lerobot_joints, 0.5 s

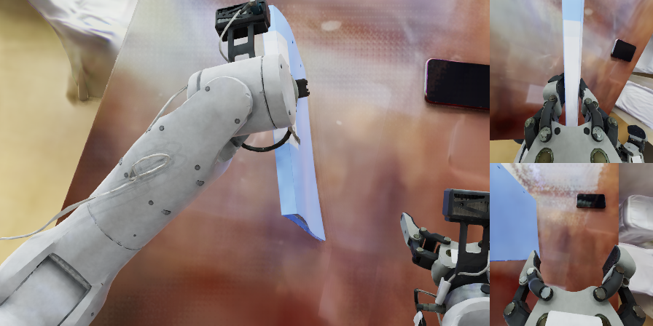R joints -89 -79 92 -127 -77 -3 63, 459 -234 201, 82 14 -56, 17 -99 0, 121. L joints 34 -93 -58 -76 75 57 -87, 573 33 223, 48 -9 -87, 34 -90 28, 20. Camera 201 -13 1015, 31 8 -95, 26 -97 0
{"right_j1.pos": -88.9, "right_j2.pos": -79.1, "right_j3.pos": 91.6, "right_j4.pos": -127.1, "right_j5.pos": -76.7, "right_j6.pos": -3.3, "right_j7.pos": 62.8, "right_grip.pos": 100, "left_j1.pos": 34.1, "left_j2.pos": -93.0, "left_j3.pos": -58.1, "left_j4.pos": -76.0, "left_j5.pos": 75.0, "left_j6.pos": 57.1, "left_j7.pos": -87.5, "left_grip.pos": 16}

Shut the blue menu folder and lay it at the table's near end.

{"right_j1.pos": -88.9, "right_j2.pos": -79.1, "right_j3.pos": 91.6, "right_j4.pos": -127.1, "right_j5.pos": -76.7, "right_j6.pos": -3.3, "right_j7.pos": 62.8, "right_grip.pos": 100, "left_j1.pos": 52.3, "left_j2.pos": -86.7, "left_j3.pos": -64.3, "left_j4.pos": -98.7, "left_j5.pos": 66.0, "left_j6.pos": 49.9, "left_j7.pos": -83.2, "left_grip.pos": 0}
